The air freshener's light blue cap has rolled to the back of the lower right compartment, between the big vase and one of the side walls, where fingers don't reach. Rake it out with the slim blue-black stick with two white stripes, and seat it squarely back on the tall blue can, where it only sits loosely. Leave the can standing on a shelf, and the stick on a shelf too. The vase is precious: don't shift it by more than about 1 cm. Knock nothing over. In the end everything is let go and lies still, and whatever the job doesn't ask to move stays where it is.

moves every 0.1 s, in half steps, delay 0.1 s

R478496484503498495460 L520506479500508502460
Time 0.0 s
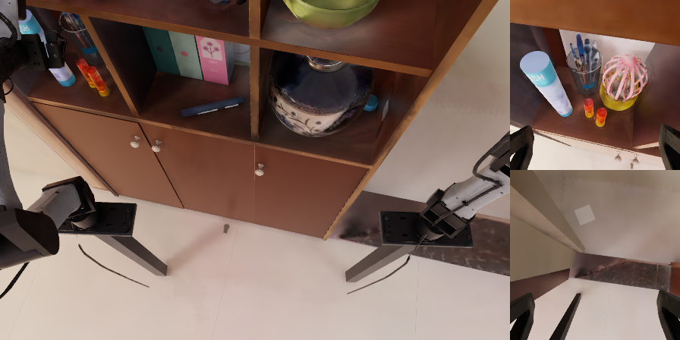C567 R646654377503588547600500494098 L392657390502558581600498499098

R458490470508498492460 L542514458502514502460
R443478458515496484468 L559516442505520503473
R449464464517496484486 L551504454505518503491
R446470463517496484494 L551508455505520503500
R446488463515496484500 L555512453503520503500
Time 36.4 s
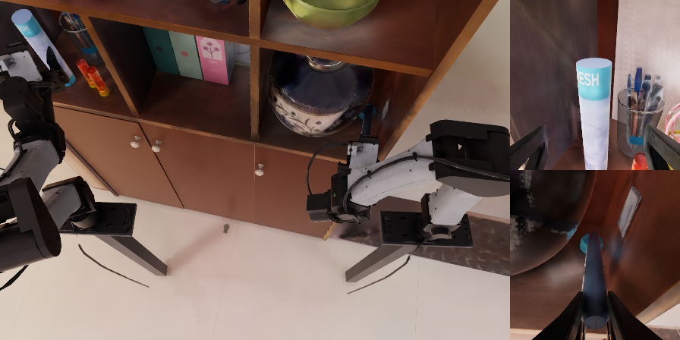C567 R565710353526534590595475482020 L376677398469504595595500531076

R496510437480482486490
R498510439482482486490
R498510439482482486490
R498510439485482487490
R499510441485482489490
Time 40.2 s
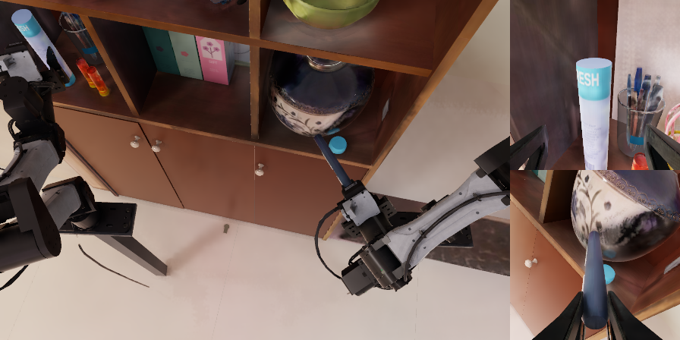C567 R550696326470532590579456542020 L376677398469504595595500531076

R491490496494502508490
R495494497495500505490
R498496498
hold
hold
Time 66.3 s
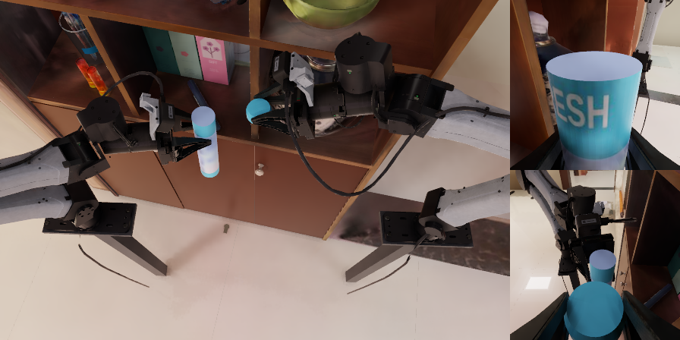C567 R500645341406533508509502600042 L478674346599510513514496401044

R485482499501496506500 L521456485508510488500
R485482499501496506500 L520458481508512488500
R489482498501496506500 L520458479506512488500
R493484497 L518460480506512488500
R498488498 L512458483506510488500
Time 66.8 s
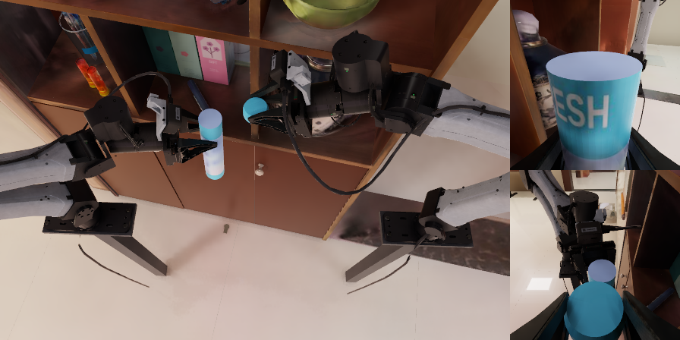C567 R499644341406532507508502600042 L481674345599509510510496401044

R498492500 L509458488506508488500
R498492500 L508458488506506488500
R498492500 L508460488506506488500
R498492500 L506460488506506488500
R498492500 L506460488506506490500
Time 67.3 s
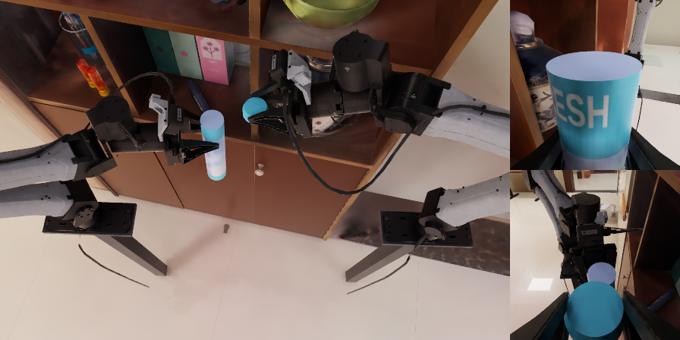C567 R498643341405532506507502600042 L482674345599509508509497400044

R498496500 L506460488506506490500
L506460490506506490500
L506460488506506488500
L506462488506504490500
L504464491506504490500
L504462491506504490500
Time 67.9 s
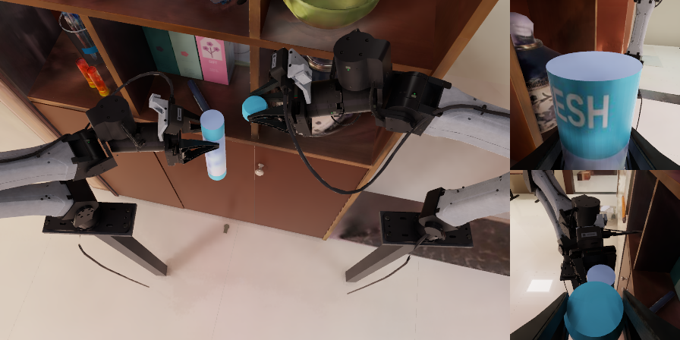C567 R498642341405531506507502600042 L482674344599509508508497400044

L505462493506504490500
L505462493506504490500
L504462491506504490500
L505462493506504490500
L505462493506504488500
R484502504 L505462493506504488500
R469504507502502502500 L505462493506504490500
R459510507 L504466491506504490500
R459514507 L504464491506504490500
R461512501 L504464491506504490500
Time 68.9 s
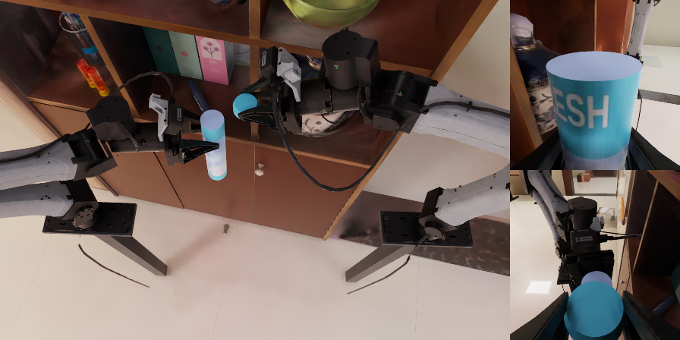C567 R494644343405530507507501600042 L482673344599508508508497400044

R465508498 L504464491506504490500
R473506498 L504464491506504490500
R483502496 L505464493506504490500
R485502495 L503468493504504491500
R485500495500502500500 L501474494505502493500
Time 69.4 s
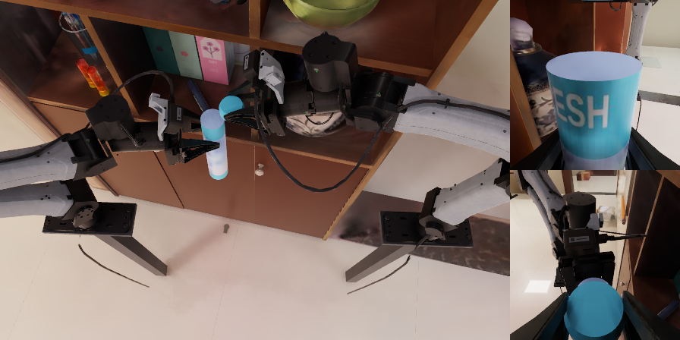C567 R488646344405530507507501600042 L482672344599507507507498400044

R483504496 L501482494503502495500
R481506496498500498500 L501482494503502495500
R480506494 L501482496503502495500
R484502493 L499482496503502495500
R490500492 L499482496503502495500
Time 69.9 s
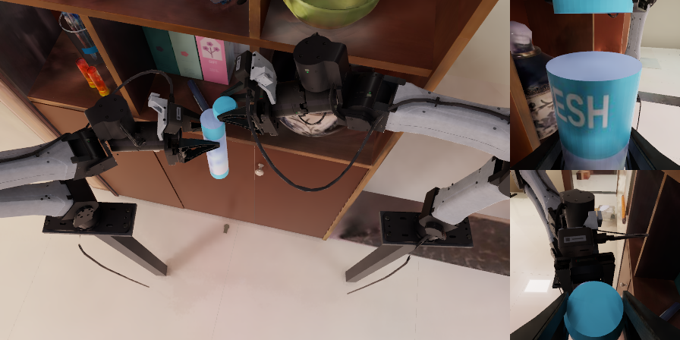C567 R485648344405531507507501600042 L483671344600507507507498400044

R494496491 L501482496503502495500
R496496491 L501482496503502495500
R496496491 L499482496503502495500
R497498495 L499482496503502495500
R497498497 L499482496503502495500
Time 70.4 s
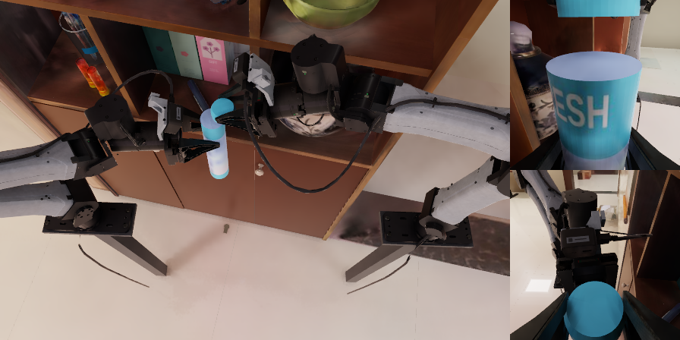C567 R484648344405531506507501600042 L483671344600507507507498400044

R497498497 L499482496503502495500
R497498497 L499482496503502495500
R497498497 L502484498
L502490498
L500496498
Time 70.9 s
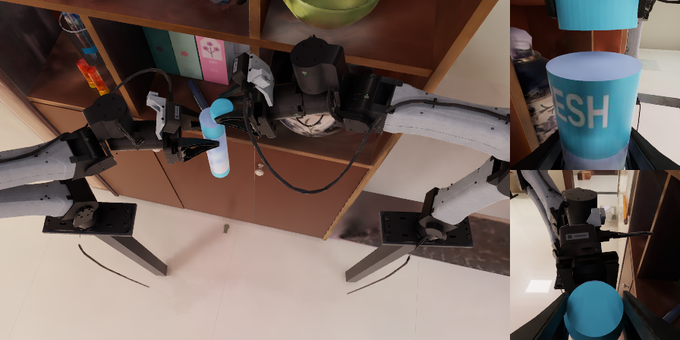C567 R484648343405531506507501600042 L483669343600505506506499400044

hold
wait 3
R496502501
R490502500
R486506501
R484506502
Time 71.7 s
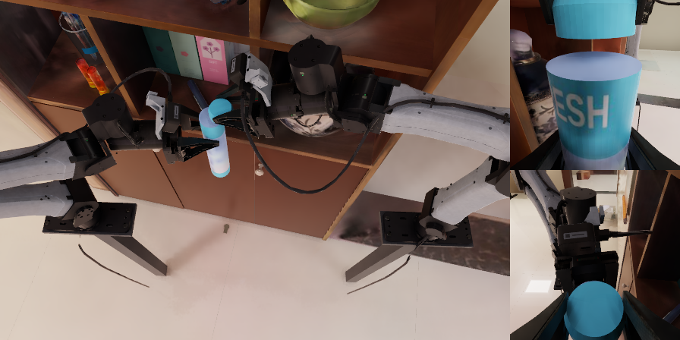C567 R483648343405531506507502600042 L483669343600505506506499400044

R486508501
R486506501
R485506499
R485510499
R490510500
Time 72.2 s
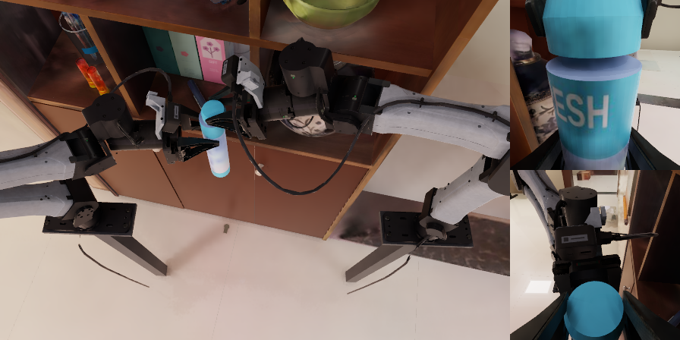C567 R480649343405530506507501600042 L483669343600504506506499400044

R496510501
R498510502
R500508502
R500508502
R500508502
R500508502
R500508502
R500508502
R500508502
R500508502
R500506502
R500506502
R502504502
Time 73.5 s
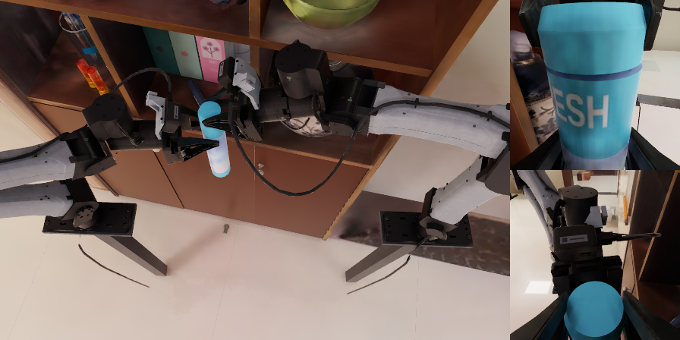C567 R478650343405530506507501600042 L483669343600504506506499400044

hold
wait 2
R502502500500500498524
R502502500500500498524
R502502500500500498513
hold
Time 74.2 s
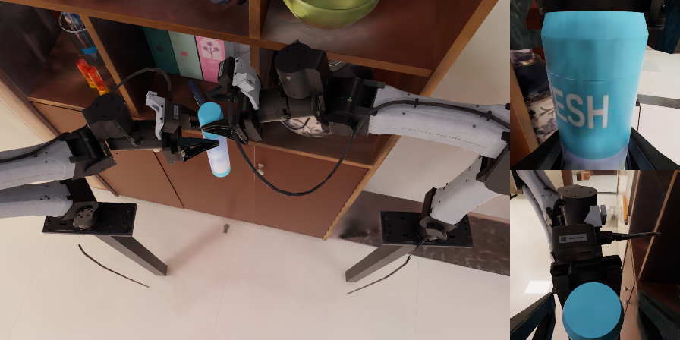C567 R478650343405531507507501600065 L483668343600504506506499400044

hold
hold
R502504498
R502504498
R520500496499498496500
R535498492
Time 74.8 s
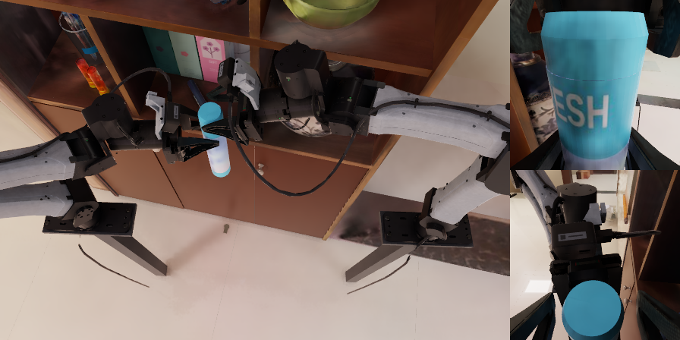C567 R479651343405532507507502600065 L483668343600504506506499400044

R557486491
R577470489500496502500
R593464487
R591466487501494504500
R579478486500494502500
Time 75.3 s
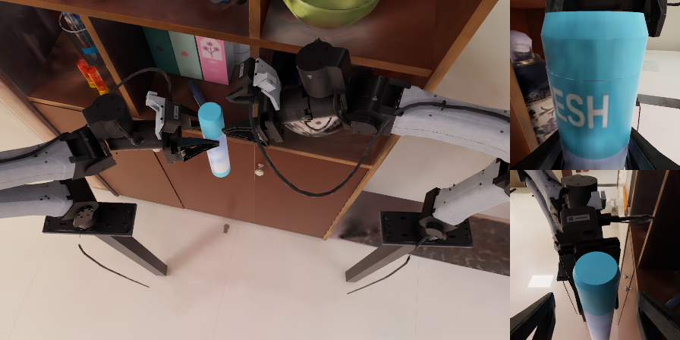C567 R489649342406535506508503600065 L483669343600504506506499400044

R563482490503494503500
R552486494
R546488496503498503500
R540488495
R536492496
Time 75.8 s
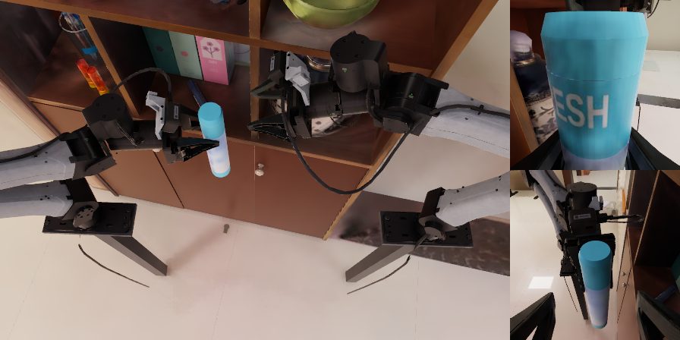C567 R499645341406533506508503600065 L483669343600504506506499400044

R533494499503498503500
R532496497
R532494495
R532492495
R526494496
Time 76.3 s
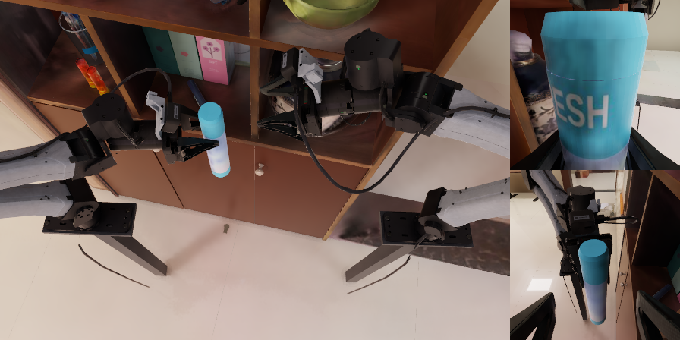C567 R503643342406532507509503600065 L483669343600504506506499400044

R520498496
R515500495
R515500495
R516500496
R516500496
R516500496
R515500495
R515500495
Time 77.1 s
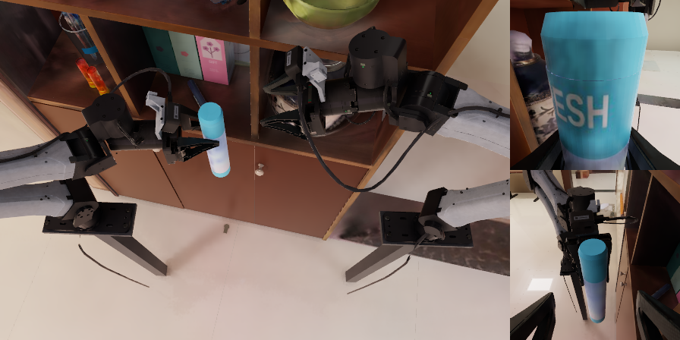C567 R504642342405532507508503600065 L483669343600504506506499400044

R511500495
R509504496
R508504498
R508504498
R510504498
R508504498
R508504498
R508504498
R508504498
R508504498
R507504496
R505502497
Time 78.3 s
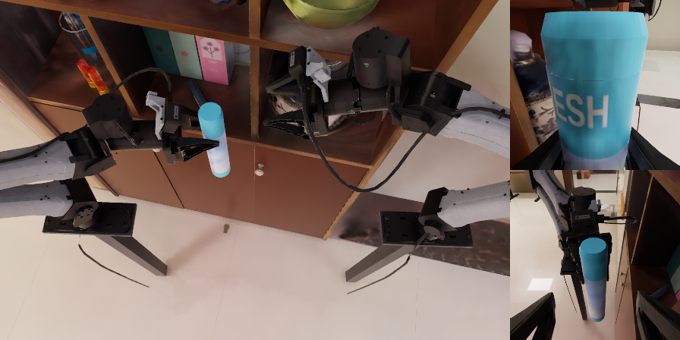C567 R505642341405531506507502600065 L483669343600504506506499400044

hold
hold
hold
L484512512497492505500
L468522524494484510500
L447518537495474507500
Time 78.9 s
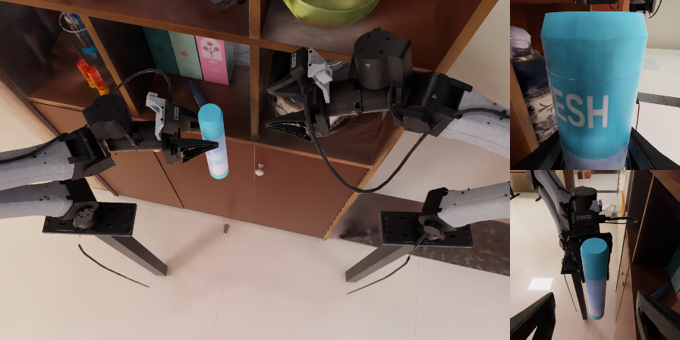C567 R506643341405531506507502600065 L481671343600507506507498400044

L433506550498466502500
L427494556502462498500
L425488560503460495500
L434486554503464495500
L434488552503466495500
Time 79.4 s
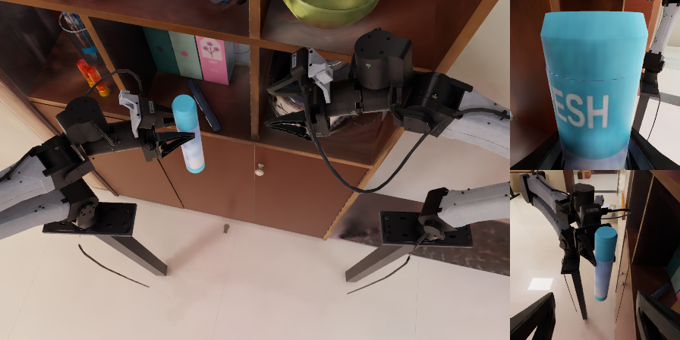C567 R506643341405531506507502600065 L468672350596509526526497404044

L430490553503464497500
L448494541502474498500
L449494536502476498500
L441496540502474498500
L448496534502476498500
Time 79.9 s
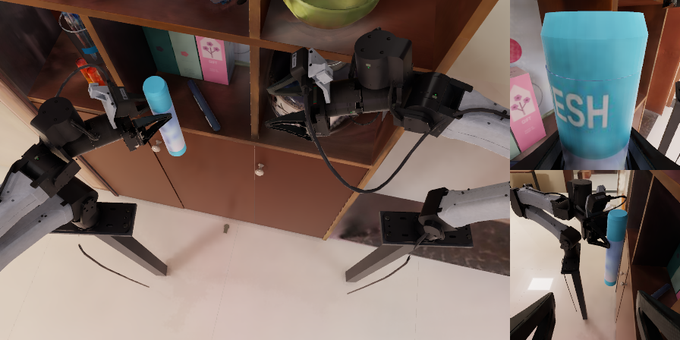C567 R506643341405531506507502600065 L454670360588505547547498412044

L446494535502474498500
L441500536498472500500
L446500535498474500500
L444498531500472500500
L437494531502466500500
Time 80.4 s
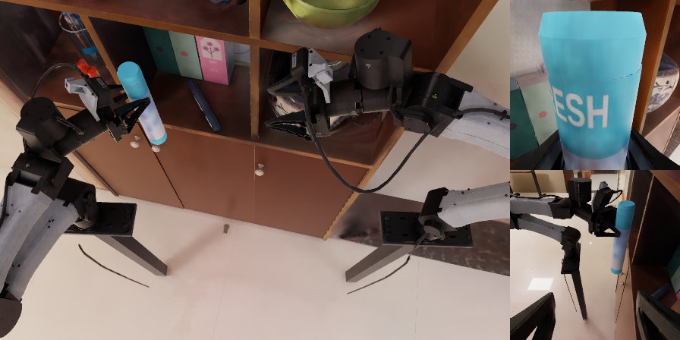C567 R506643341405531506507502600065 L442670368576506565565498424044

L450494524502474500500
L448494522502470500500
L438496524500464500500
L422490528504454499500
L411486531506448499500
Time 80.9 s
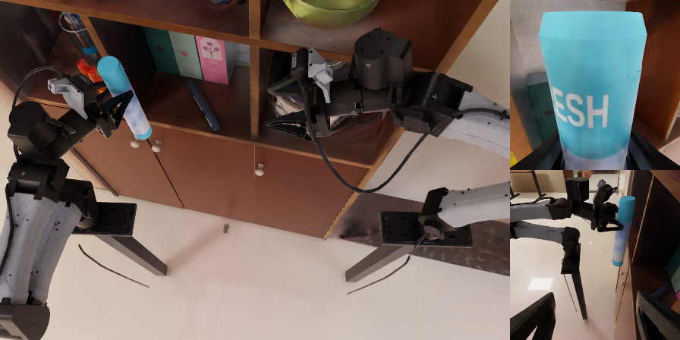C567 R506643341405531506507502600065 L431670372562505578579498438044

L410484529506448501500
L412486526504448499500
L415486523504450499500
L413482524506450501500
L407482525506448501500
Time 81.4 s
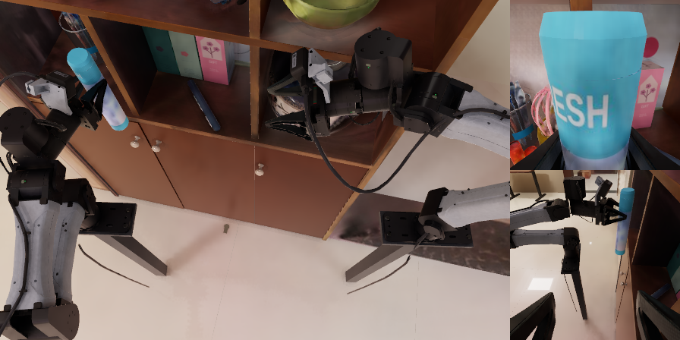C567 R506643341405531506507502600065 L416669376535503593594500465044

L405480526508448500500
L400484529506446499500
L396490532504446499500
L393500535502446498500
L391506535499446496500
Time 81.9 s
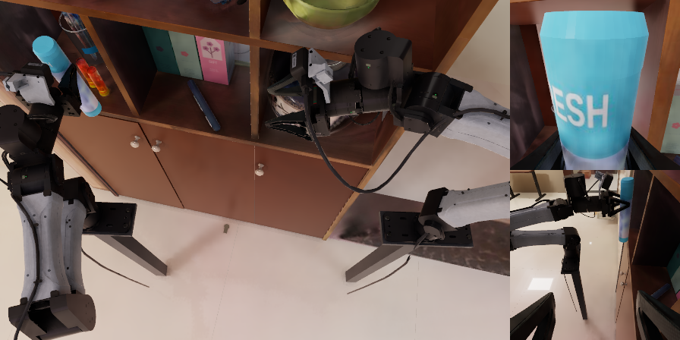C567 R506643341405531506507502600065 L400664381506496600600503494044

L417510525497458497500
L426510525497462497500
L426502527502464498500
L424504538501464496500
L428514543499468494500
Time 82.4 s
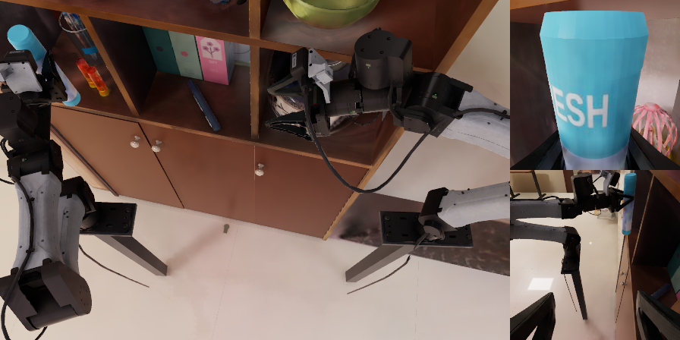C567 R506643341405531506507502600065 L386664388484494599599502516044

L437520549497474495500
L446522553497480495500
L453524556495484495500
L458518559497486497500
L461504562502488498500
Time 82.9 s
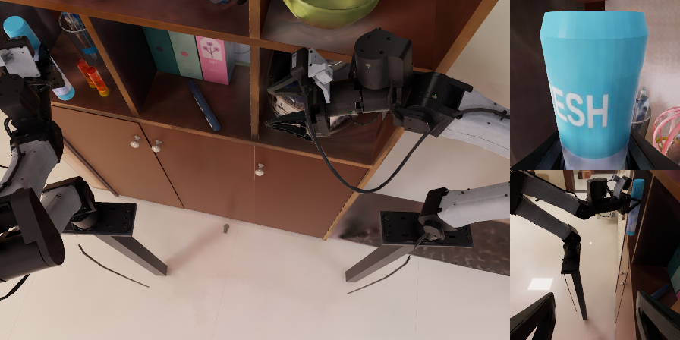C567 R506643341405531506507502600065 L378673400474501597597501526044

L462490568504490499500
L464486566504492499500
L468486557506492499500
L475484543506494501500
L475484536508494500500
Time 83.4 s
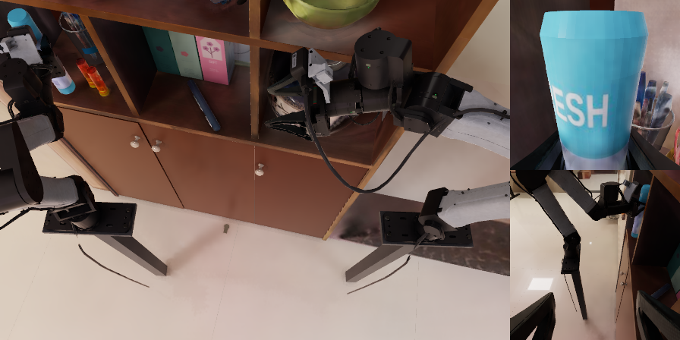C567 R506643341405531506507502600065 L373679411472505596596501528044

L478482532508494500500
L480480527508494500500
L481482523506494501500
L481480523508494500500
L481480523508494500500
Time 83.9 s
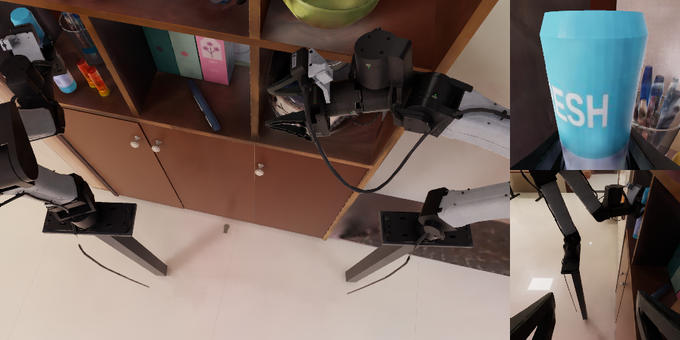C567 R506643341405531506507502600065 L372682414472507596596501528044

L481482523506494501500
L480484521506494499500
L482480520506494501500
L484476518508494500500
L483476514508494500500
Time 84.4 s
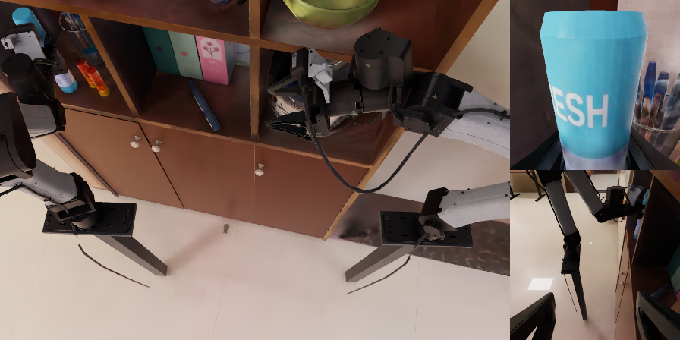C567 R506643341405531506507502600065 L372684416472508596596501528044

L484476512506494501500
L484476512506494501500
L484476512506494501500
L484476512506494501500
L484476512506494501500
L484476512506494501500
L484476512506494501500
L486480509506494499500
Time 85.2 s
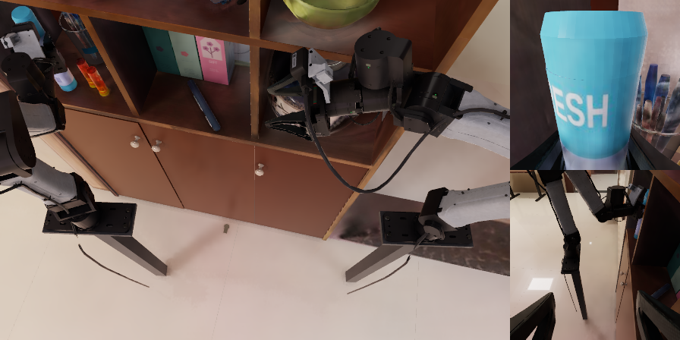C567 R506643341405531506507502600065 L371683417472506596596501528044

L489490507
L495496503
L496498501
L496496501
L496496501
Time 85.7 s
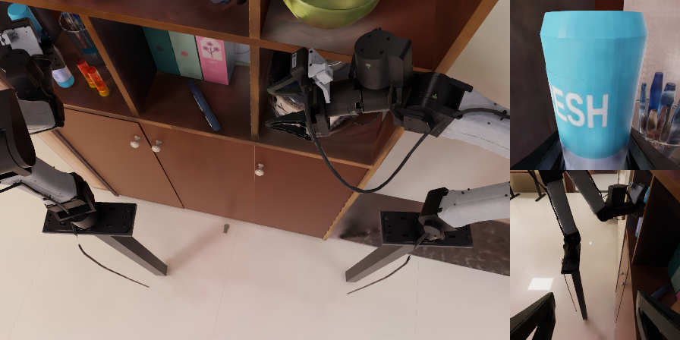C567 R506643341405531506507502600065 L370682418470505595595501530044

L498496500
L498496502
L498496502
L496496501
L496496501
L498496500
L498496502
L497496507504500499500
L496498509
L494502512
L494506512
L496508511
L498508509
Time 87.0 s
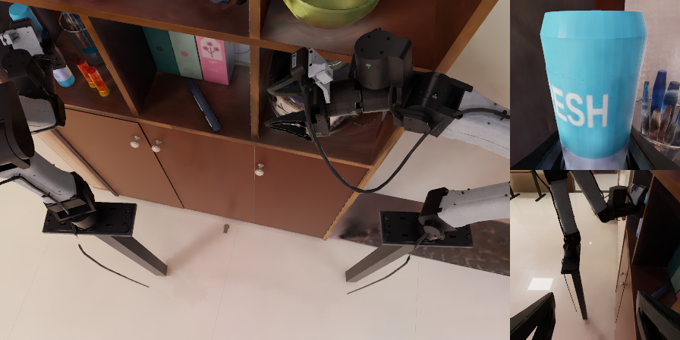C567 R506643341405531506507502600065 L369684419470505595595501530044

L497502505
hold
hold
hold
L500500502500500498533
